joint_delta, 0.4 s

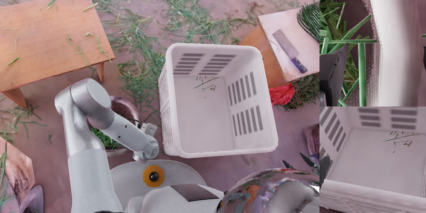R joints -140 73 104 114 53 -12 -66, 147 -490 522, 81 29 -50, 26 -96 -13, 92. L joints 165 79 -67 -100 -130 -8 -53, 296 61 120, 26 4 -97, -46 -87 -16, 60. Camera 146 201 1307, 24 -22 -94, -6 -97 22

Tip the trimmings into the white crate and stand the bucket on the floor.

L517507504529501499504498
